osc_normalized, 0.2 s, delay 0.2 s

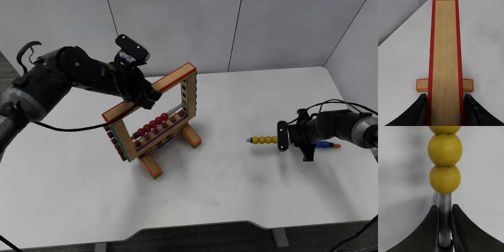R 341 -319 68, 38 -1 -93, 93 -2 38, 10. L 383 83 269, 40 -52 -76, -80 -61 0, 31. Camera -3 8 704, 54 -2 -84, -5 -100 -1

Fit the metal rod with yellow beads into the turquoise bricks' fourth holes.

[0.081, 0.340, 0.080, 0.049, -0.184, 0.207, 1.00, 0.000, 0.000, 0.000, 0.000, 0.000, 0.000, 1.00]
